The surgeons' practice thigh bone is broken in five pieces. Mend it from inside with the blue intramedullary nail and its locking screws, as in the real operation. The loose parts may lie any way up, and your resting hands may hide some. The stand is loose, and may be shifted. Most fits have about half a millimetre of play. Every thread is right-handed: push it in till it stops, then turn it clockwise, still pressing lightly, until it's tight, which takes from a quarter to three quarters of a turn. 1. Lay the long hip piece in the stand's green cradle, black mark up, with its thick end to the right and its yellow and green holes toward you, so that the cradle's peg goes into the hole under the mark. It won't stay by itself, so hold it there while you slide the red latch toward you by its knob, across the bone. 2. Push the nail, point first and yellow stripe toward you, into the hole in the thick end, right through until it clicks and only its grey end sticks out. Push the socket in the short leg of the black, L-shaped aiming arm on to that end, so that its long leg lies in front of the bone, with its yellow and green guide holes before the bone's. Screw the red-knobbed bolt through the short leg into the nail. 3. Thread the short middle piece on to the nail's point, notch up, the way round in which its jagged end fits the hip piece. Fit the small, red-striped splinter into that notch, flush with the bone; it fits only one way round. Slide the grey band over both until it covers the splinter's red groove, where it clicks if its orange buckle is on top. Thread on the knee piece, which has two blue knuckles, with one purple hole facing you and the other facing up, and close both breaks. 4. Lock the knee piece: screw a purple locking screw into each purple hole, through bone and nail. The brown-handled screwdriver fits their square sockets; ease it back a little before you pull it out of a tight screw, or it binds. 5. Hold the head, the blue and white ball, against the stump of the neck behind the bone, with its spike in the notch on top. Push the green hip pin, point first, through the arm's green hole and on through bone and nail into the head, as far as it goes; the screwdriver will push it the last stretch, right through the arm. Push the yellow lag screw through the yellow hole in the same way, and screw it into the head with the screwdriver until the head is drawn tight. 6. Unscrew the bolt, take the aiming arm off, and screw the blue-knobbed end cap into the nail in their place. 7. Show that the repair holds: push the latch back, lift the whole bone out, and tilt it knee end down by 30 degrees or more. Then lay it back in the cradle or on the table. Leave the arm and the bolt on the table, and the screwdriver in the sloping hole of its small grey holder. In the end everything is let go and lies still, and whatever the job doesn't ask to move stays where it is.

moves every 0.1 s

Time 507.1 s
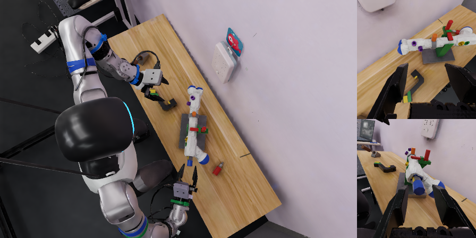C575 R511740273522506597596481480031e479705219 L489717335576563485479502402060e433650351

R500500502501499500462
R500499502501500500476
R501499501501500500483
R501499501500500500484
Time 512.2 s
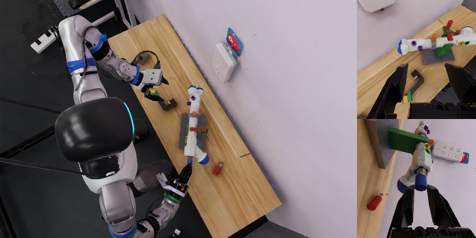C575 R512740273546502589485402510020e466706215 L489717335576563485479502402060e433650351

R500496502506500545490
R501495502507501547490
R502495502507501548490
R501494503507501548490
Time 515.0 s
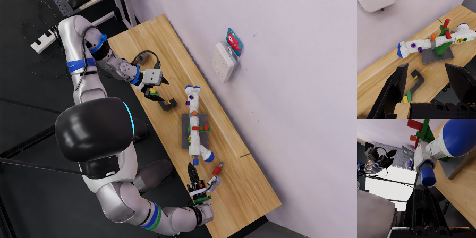C575 R510740275473508596527596500000e496700230 L489717335576563485479502402060e433650351

R504497501
R503498501
R502499501
R502499501
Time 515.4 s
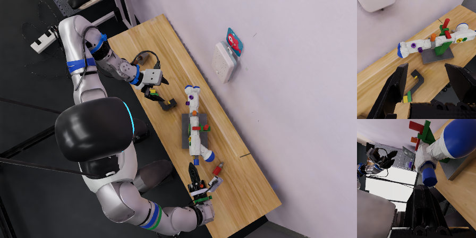C575 R511740275473507596528596500000e496700230 L489717335576563485479502402060e433650351

hold
R499497502499504515500
R498498502499504515500
R498498502499502511500
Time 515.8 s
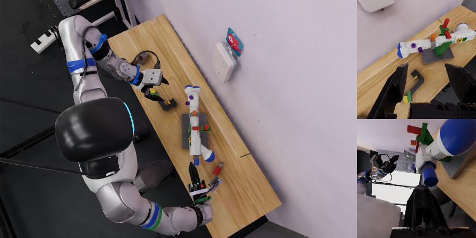C575 R511739275476505597518598499000e497700230 L489717335576563485479502402060e433650351

R498500501
R498501501
R498501501
R498501500
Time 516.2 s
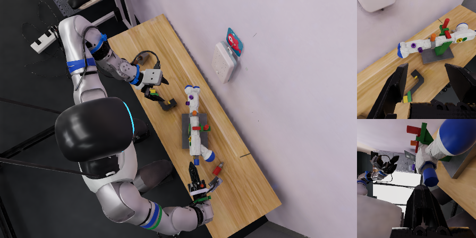C575 R511739275476505597516599499000e497699231 L489717335576563485479502402060e433650351

hold
hold
hold
R499501500500500500516
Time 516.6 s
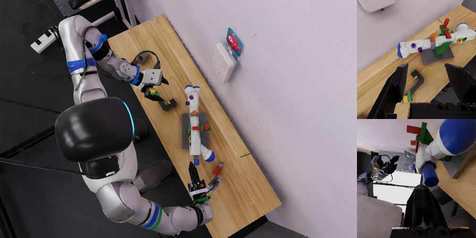C575 R511739275476505597516599499002e497699231 L489717335576563485479502402060e433650351

R499501500500500500516
R499501500500500500512
R500502500
R500502500
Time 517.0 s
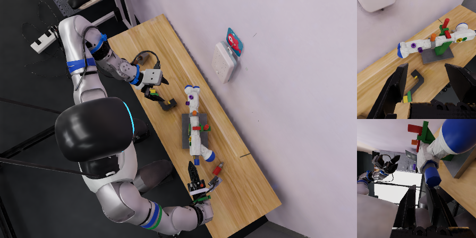C575 R510739275475504597515599500015e497699231 L489717335576563485479502402060e433650351

hold
hold
hold
hold
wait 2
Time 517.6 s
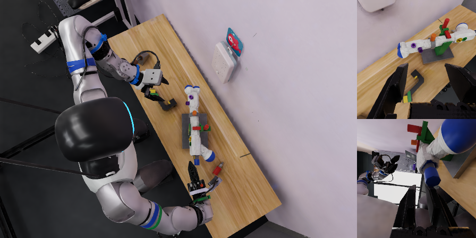C575 R510739276476505597516599499015e497699230 L489717335576563485479502402060e433650351

R504496483498499497500
R506489468497500494500
R503490474498499495500
R498496487
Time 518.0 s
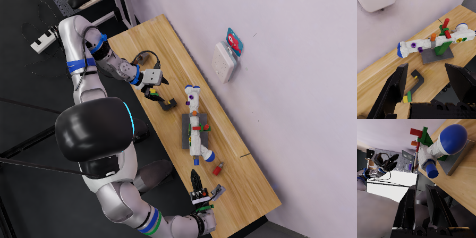C575 R513737268477509597522597496016e497696225 L489717335576563485479502402060e433650351

R496499498
R498500496
R499500496
R499500495
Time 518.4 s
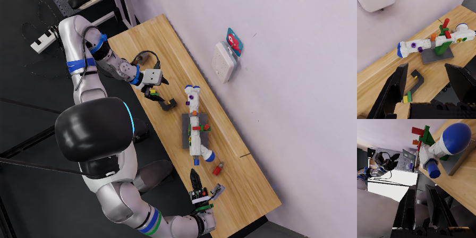C575 R512736268476509597522597497016e497696224 L489717335576563485479502402060e433650351

R498500497
R498501498
hold
hold
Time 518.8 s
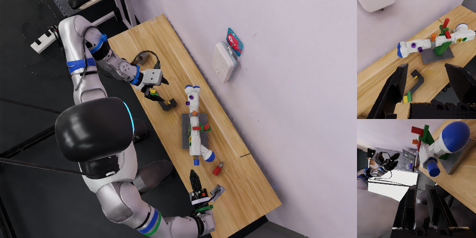C575 R512736268476509597522598496016e496695223 L489717335576563485479502402060e433650351

hold
R499480498495497485523
R499460496489495470523
R498445499491498457513
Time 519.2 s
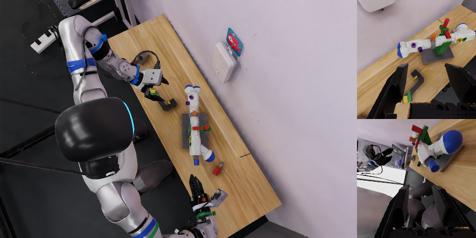C575 R513731262478528594542589484038e493685212 L489717335576563485479502402060e433650351

R491446515498500455500
R494456514504505453500
R501459513508508449500
R502476510511510450500
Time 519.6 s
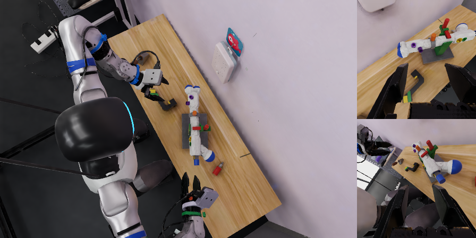C575 R510720263502536593580555477039e484672202 L489717335576563485479502402060e433650351

R501488507512510449500
R500510505514507448500
R495531501513504449500
R492554497508499453500
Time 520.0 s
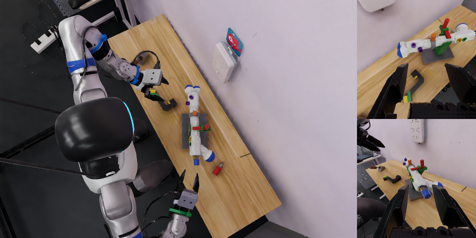C575 R511726266527511596596505472039e477687204 L489717335576563485479502402060e433650351

R489568493503494456500
R492549492498494472500
R495528486493499485500
R496511486493501494500
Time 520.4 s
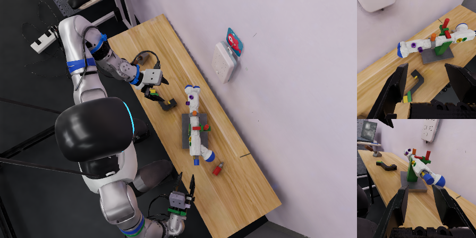C575 R509740265523502597595476478039e475709221 L489717335576563485479502402060e433650351

R498502494
R498500499
R497501500
R497501500
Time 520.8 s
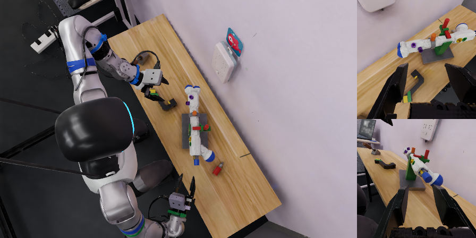C575 R509740264524503597594475477039e475709221 L489717335576563485479502402060e433650351

R497501500
R498501500
hold
hold
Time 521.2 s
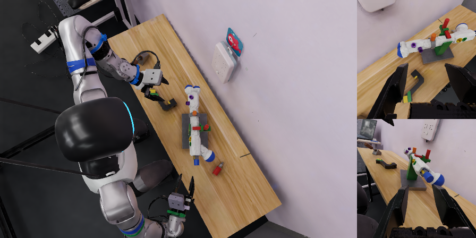C575 R509740264523503597594475478039e475708221 L489717335576563485479502402060e433650352

hold
hold
R507484487492507509522 L514506486500497497473
R514469473484515517522 L529511472499493495473
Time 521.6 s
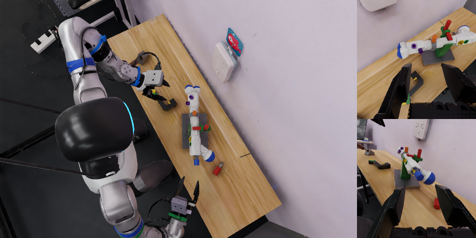C575 R513737257532510594593478470054e475701215 L492718332579560487484499401042e432657352

R506462475478514524511 L539514461500493494485
R507458486482517526500 L537517462504494497500
R515456479482521525500 L533522463504494499500
R521454472481523524500 L533524463503493498500
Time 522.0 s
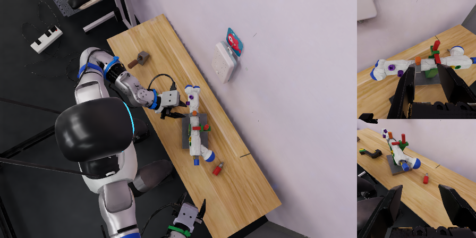C575 R516723245541548577590494456060e479664200 L508723316585553492493497400034e436689349

R514470486491516515500 L534523466503492497500
R509485496498509506500 L536520463502491495500
R502497502504504502500 L523513480503494497500
R501499500 L509507494504497499500
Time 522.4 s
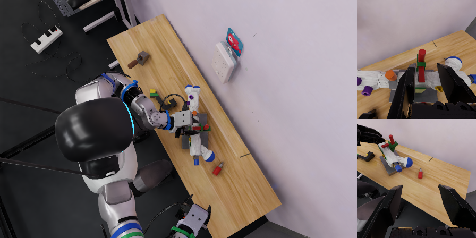C575 R518717242544556570584500446060e483651206 L518729305586550500501498400034e447703338

L502500503503499499500
L502496499
L502495498
L502495497
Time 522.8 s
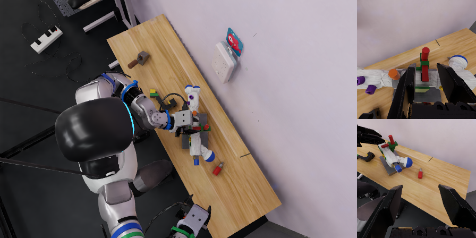C575 R519717242544556570584500446060e483651206 L518730306586550502502500400034e447703338

L502495497
L501496498
L501498499
hold
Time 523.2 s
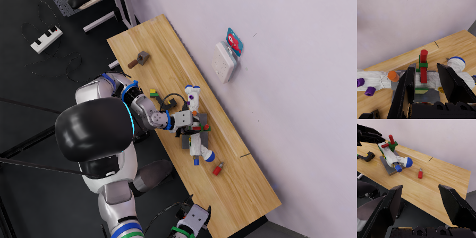C575 R519717242544556570584500446060e483651206 L519729306587549501502500400034e448703338

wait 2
L510505501
L519510502501500500500
L521513503
L517513505
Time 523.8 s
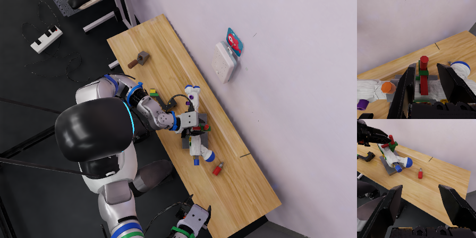C575 R519717242544556570585500447060e483651206 L524731306587549501501500400034e451704336

L513510504
L512508503
L507505502
L504502502
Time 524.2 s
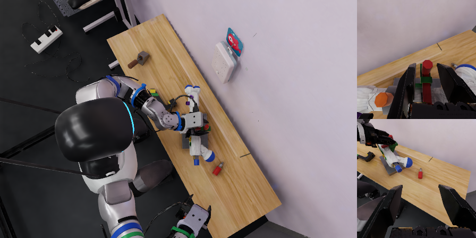C575 R519717242544556570585500447060e483651206 L527734306587549502502501400034e454704335

L501500501500499499466
L501500501500499499466
L501500501500499499481
L500501500500500500488
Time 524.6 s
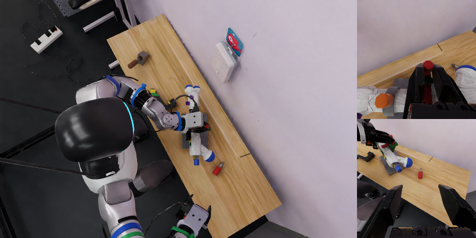C575 R519717242544556570585500447060e483651206 L528734306587549502502501400014e454704335

L500501501500500500487
L500500500500500500487
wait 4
L506500500
L512500500
L516501501
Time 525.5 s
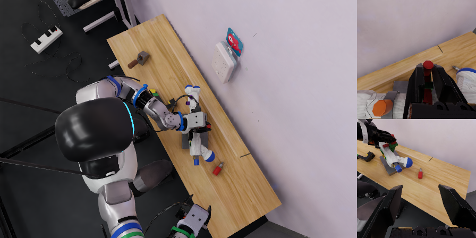C575 R519717242544556570585500447060e483651206 L530734306588548502502501400014e456704334

L517500501
L517501502
L517501501
L511501502
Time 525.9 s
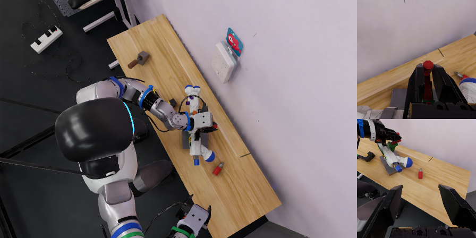C575 R519717242544556570585500447060e483651206 L536734306588548502502501400014e460704332

L505500501
L502500501
L502500501
L502500501
L502500501
L502500501
L502500501
L502500501
L502500501
L502500501
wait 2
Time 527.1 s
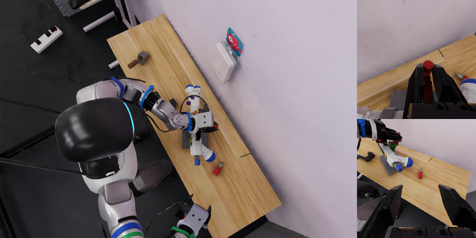C575 R519717242544556570585500447060e483651206 L536734306588548502502501400014e460704332

L501500501500500501516
L501500501500500501516
L501499501500500501512
L502498500
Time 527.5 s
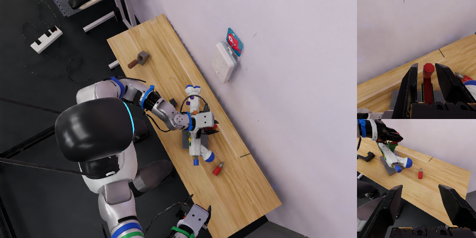C575 R519717242544556570585500447060e483651206 L537734307587549502502502400028e461703332

hold
hold
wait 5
L486492500
L472485500500500499500
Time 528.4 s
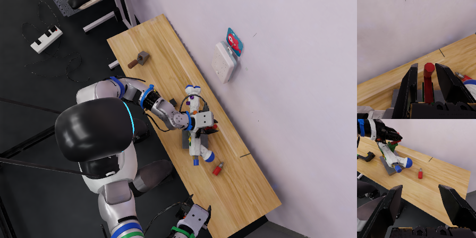C575 R519717242544556570585500447060e483651206 L534733307587549503502502400028e460702334

L469479499505510504518
L475477500510519510518
L482480502515528517509
L484485501515531520500
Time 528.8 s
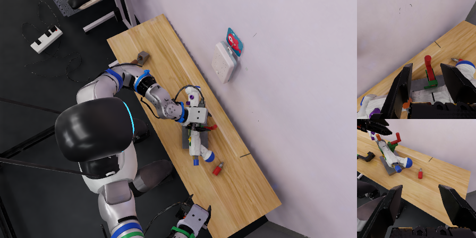C575 R519717242544556570585500447060e483651206 L528724308581558491478515404046e460694343

L484493503517533523500
L484497504517533524500
L483506510519532525500
L483512512519531525500
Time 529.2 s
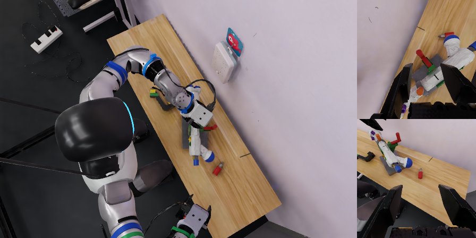C575 R519717242544556570585500447060e483651206 L523720308555580474435521427046e470678347

L486517517521530523500
L487521520522529522500
L488526520521530521500
L489528518520531521500
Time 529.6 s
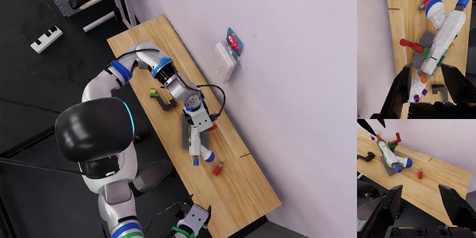C575 R519717242544556570585500447060e483651206 L519726310522595479408513463046e478668342

L491530519521532520500
L493530521522532519500
L497520517515520512500
L502507517508507504500
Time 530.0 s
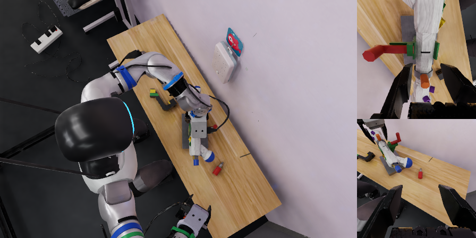C575 R519717242544556570585500447060e483651206 L515735313497600495400497497046e485667334

L504499512503500500500
L505498506
L505498506
L505498505
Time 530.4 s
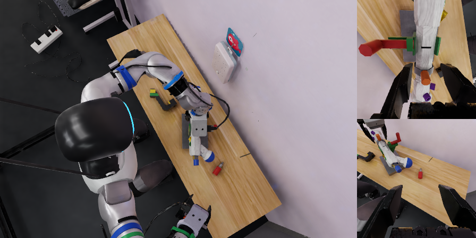C575 R519717242544556570585500447060e483651206 L516735314497600496400496497046e485667334

L504498504
L503499504
L502499502
hold
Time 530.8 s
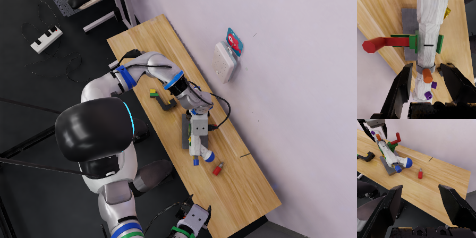C575 R519717242544556570585500447060e483651206 L516735315497600496400497497046e485667334

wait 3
L498510500500501498500
L497519500500502496500
L496521500500501497500
L497517499
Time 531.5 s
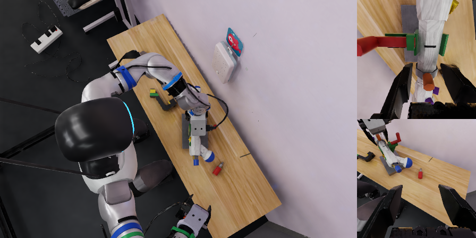C575 R519717242544556570585500447060e483651206 L516740316501600497400501497046e484670335

L499514498
L499513498
L499509499
L498505498
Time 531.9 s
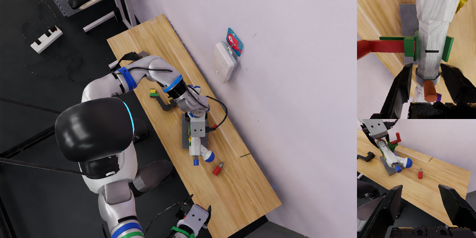C575 R519717242544556570585500447060e483651206 L516743315501600497400501497046e484672334

L498503498499501501460
L497503498499501501460
L499503498499501500469
L499503498499501500470
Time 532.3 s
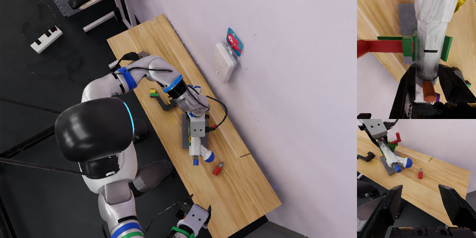C575 R519717242544556570585500447060e483651206 L516743316500600497400500498032e484672334

L499503498499501500470
L499503498
L499503498
L499503498
L499503498
L499503498
L499503498
L499502498
L499503498
L499503498
L499503498
L499502498
L499502498
L499503498
L499503498
L500497499
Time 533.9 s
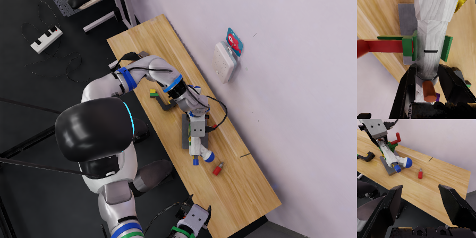C575 R519717242544556570585500447060e483651206 L516743316500600497400500498032e484672334

L500491500
L499482500500500500490
L500474500
L500467499499499501490
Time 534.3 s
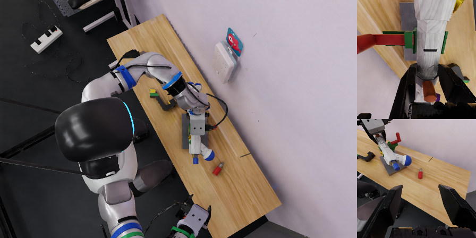C575 R519717242544556570585500447060e483651206 L516738317501600498400501498032e483669336

L501465498497499500490
L500475494485500500490
L500486494474500500490
L501493494469500499490
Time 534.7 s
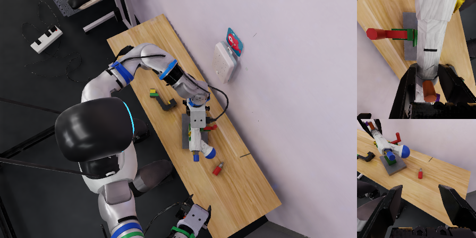C575 R519717242544556570585500447060e483651206 L515732318500598481400499496032e479667341

L503493492468501498490
L505491491469502497490
L506490492469502497490
L506489493469501497490
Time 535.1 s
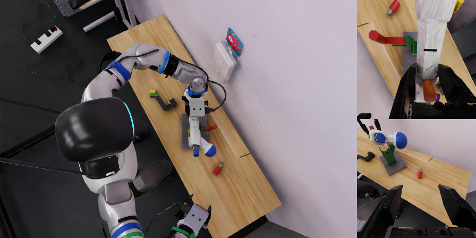C575 R519717242544556570585500447060e483651206 L514733316499586449400497497032e475673345

L506489494468501497490
L508487494478501496490
L507488498489499495490
L505488499496499497490
